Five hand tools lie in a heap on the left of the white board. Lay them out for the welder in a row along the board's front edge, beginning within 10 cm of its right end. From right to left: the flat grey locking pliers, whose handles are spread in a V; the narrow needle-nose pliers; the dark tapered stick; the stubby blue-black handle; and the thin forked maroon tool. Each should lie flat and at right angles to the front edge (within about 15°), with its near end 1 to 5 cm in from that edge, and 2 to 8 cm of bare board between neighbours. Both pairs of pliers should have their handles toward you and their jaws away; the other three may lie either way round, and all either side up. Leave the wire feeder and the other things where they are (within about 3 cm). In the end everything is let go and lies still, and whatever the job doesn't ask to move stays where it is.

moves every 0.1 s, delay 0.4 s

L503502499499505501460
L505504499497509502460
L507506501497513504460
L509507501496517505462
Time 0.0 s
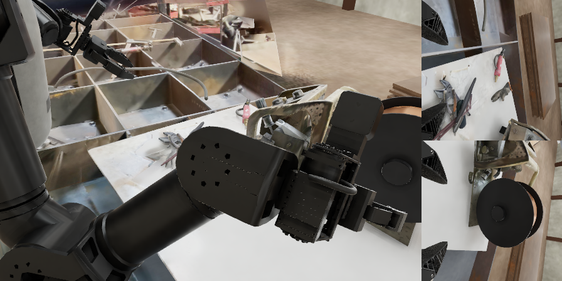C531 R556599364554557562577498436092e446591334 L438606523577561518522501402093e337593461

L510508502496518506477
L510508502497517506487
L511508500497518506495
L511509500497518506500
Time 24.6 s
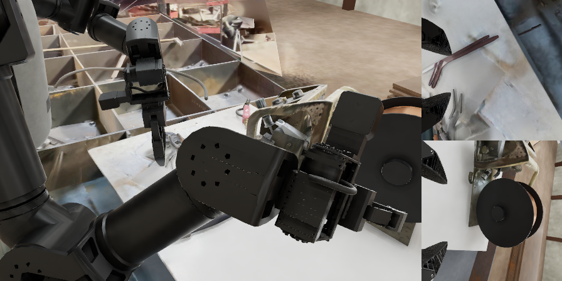C531 R556599364554557562577498436092e446591334 L462645461508600500495501600063e400557513

L504496528500518497500
L504496526500518497500
L503496526500518497500
L502497525499518497500
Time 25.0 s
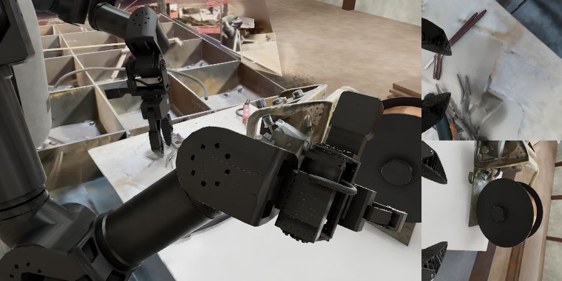C531 R556599364554557562577498436092e446591334 L463645471512599496523501597063e399551517

L500498526499519498500
L499499525499519498500
L499500526499518498500
L498501527499518498500
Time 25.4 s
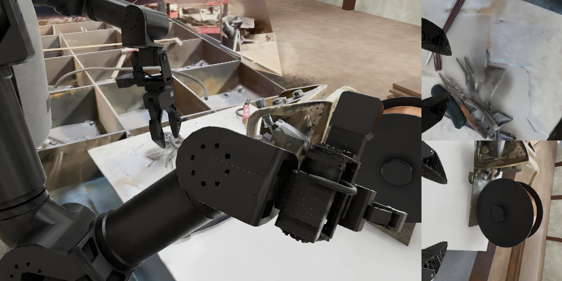C531 R556599364554557562577498436092e446591334 L465644482516598491548500588063e396546520

L498503527499518498500
L498504527499517499500
L497503519499510500500
L499504516500507500500
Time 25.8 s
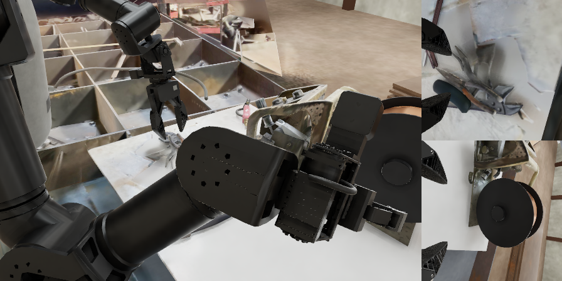C531 R556599364554557562577498436092e446591334 L467643491516597483571500570063e391539524

L500505514499508500500
L500506515499507500500
L500505512500506500500
L499504509500505500500
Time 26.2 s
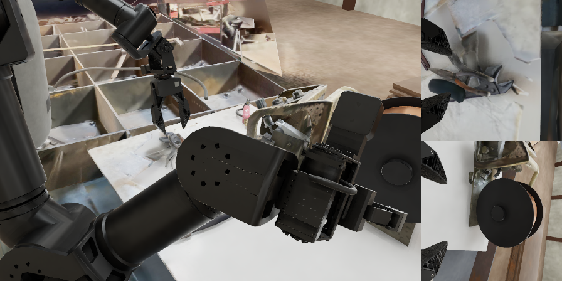C531 R556599364554557562577498436092e446591334 L467644498514596477584500554063e388536526

L499502505
L499503505500502500500
L499504505500504500500
L499505506500504500500
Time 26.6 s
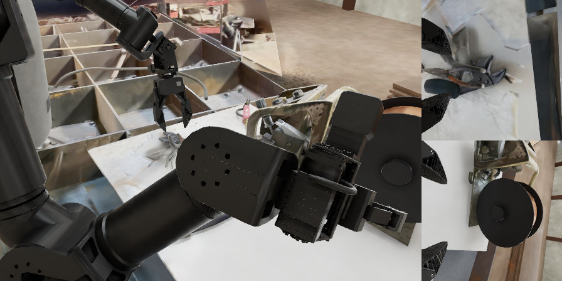C531 R556599364554557562577498436092e446591334 L467646503512596475590500544063e389536525

L499504506499503500500
L499503505
L499503504
L499502501
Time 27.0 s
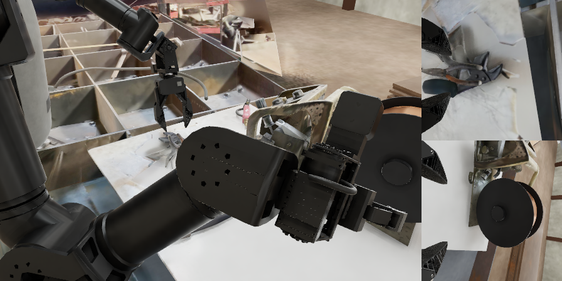C531 R556599364554557562577498436092e446591334 L467647505511596474592500540063e389537525

L498501500
hold
hold
L499501501
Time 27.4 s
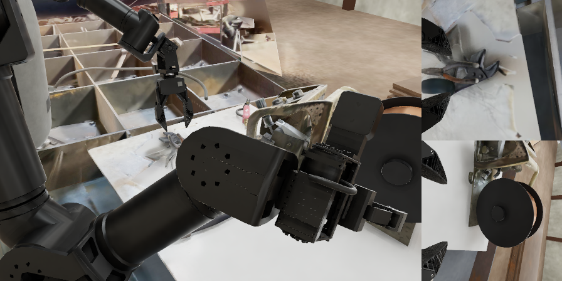C531 R556599364554557562577498436092e446591334 L468647506511596472592500538063e389537525

L499501501
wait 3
L499504500501501498500
L500507499501501496500
L498511497500500496500
L498513498500500497500
L498515498
L499515500
L500511499
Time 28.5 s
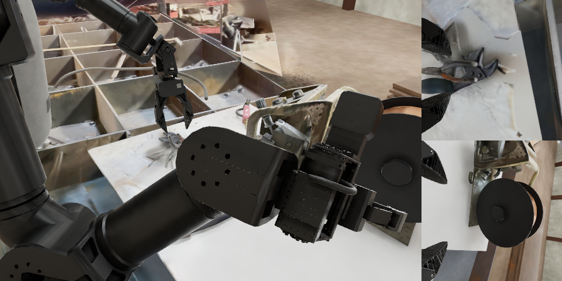C531 R556599364554557562577498436092e446591334 L468649506514595474593496537063e388538525

L500508500
L500505499
L500503499
L500501499500500500460
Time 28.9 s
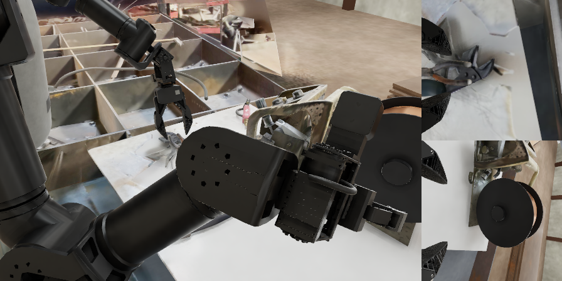C531 R556599364554557562577498436092e446591334 L467655506516595474593495537063e388540525

L500501500500500500460
L500501500500500500460
L500501499500500500460
L500501499499500500460
